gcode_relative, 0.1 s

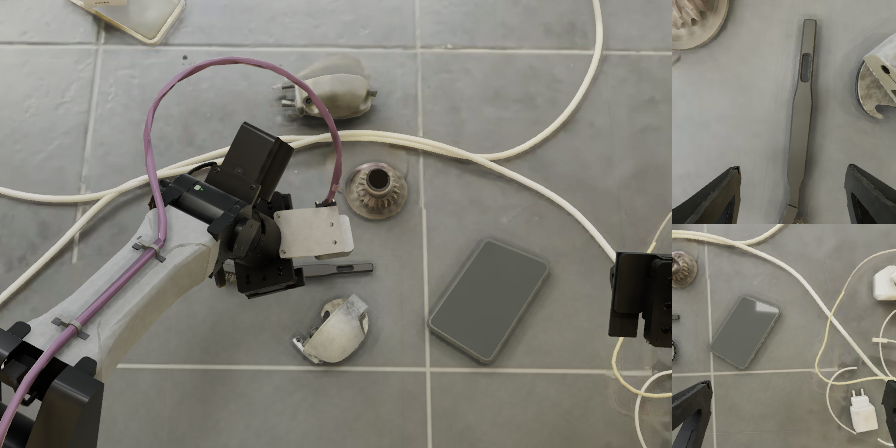R 269 -296 312, 46 -1 -89, 0 -100 1, 90. L 342 51 71, 10 -32 -94, -98 -21 -3, 54. Camera 99 -16 949, 31 1 -95, 5 -100 0

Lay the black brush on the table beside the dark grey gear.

T2 G91 G1 X-1.0 Y-0.7 Z-4.7 A-0.2 B-0.2 C-0.5 S53.7
